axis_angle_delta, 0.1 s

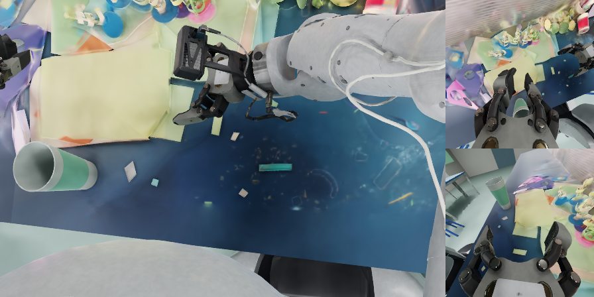R 362 140 135, -9 98 -19, 98 5 -20, 113. L 386 349 258, 60 -34 -72, -39 -91 11, 16. Camera 157 -200 861, 14 33 -93, 6 -94 -33

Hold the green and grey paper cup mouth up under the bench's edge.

right position: -3.8 4.6 -1.1; rotation: 0.03 -0.56 -0.83 1.8; gripper: 10.8
left position: 0.1 0.0 0.1; rotation: -0.64 -0.75 0.19 0.2; gripper: 1.5
